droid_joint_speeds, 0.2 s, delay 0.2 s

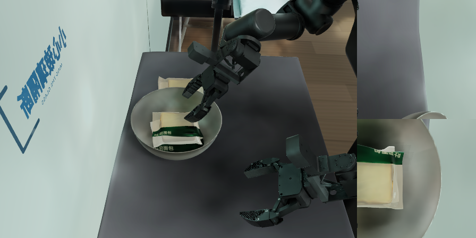R joints -6 -21 31 -118 -66 55 -60, 414 -69 171, 61 8 -79, 13 -99 0, 95. L joints 57 11 4 -143 7 26 -2, 267 232 198, 80 -11 -59, -14 -99 -1, 105. Camera 383 639 875, 5 -69 -73, -100 -8 1

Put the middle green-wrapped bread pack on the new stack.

[-0.04, 0.00, 0.13, 0.31, 0.21, -0.23, 0.28, 0.14, 0.00, 0.00, 0.00, 0.00, 0.00, 0.00, 0.00, 0.00]
